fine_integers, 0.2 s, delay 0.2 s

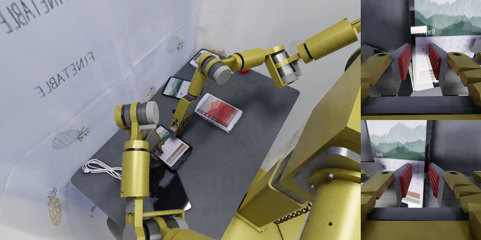R 477 77 43, 9 44 -89, -3 -90 -44, 26. L 481 194 45, -8 -20 -98, -5 -98 20, 26. Camera 187 444 876, 32 -44 -84, -82 -58 0
47749,7664,4332,-26799,709,-1083,2588,48064,19395,4520,29359,-805,-1052,2641

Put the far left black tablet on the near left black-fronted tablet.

47688,7953,4600,-26699,761,-1057,2398,48205,19014,4691,29304,-921,-994,2404
